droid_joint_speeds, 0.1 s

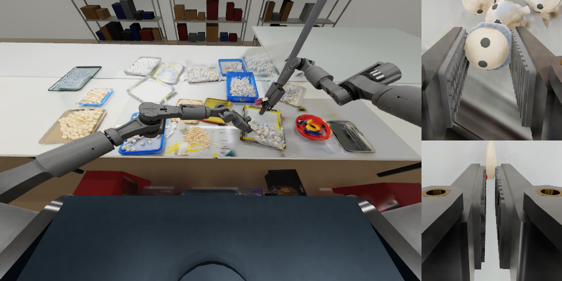R joints -28 68 70 -22 56 86 -101, 687 -366 40, -3 15 -99, 99 15 0, 5. L joints 3 115 3 -30 -106 25 10, 544 -258 36, 21 -67 -71, -95 -31 1, 23. Torso joints 28. Base. Head 0 57. Camera 62 2 636, 54 -1 -84, 0 -100 1

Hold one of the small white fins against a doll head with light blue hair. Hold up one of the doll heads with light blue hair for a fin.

[0.13, 0.07, 0.03, 0.28, -0.12, -0.09, -0.12, 1.00, -0.05, 0.00, 0.06, 0.02, -0.20, 0.00, 0.09, 0.78, -0.028, 0.000, 0.000, 0.00, 0.00, 0.00]
